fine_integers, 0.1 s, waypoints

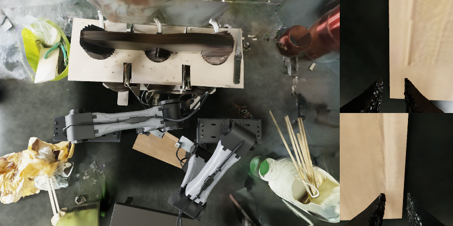R -93 -171 20, 1 0 -100, 87 -50 1, 28. L 42 61 21, 10 -5 -99, -87 48 -11, 28. Camera -9 -17 1144, 9 -3 -100, 1 -100 3
-9300,-17118,2028,27144,15710,140,2831,4184,6071,2143,-15653,26453,-1444,2780

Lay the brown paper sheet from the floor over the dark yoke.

-9098,-17281,2049,27054,15618,119,2953,4184,6071,2143,-15617,26340,-1591,2882
